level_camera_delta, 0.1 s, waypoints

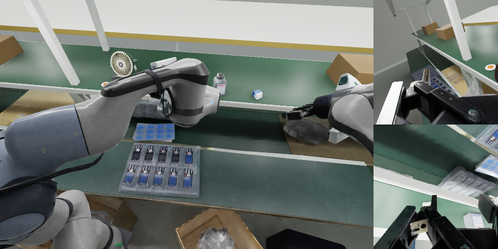R 406 461 476, -29 77 57, -89 0 -45, 60. L -214 366 541, -92 4 38, 37 31 88, 88. Camera 987, 1 75 67, 100 -2 0

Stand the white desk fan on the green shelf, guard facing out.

R500500500500501499499 L501498501500499500501
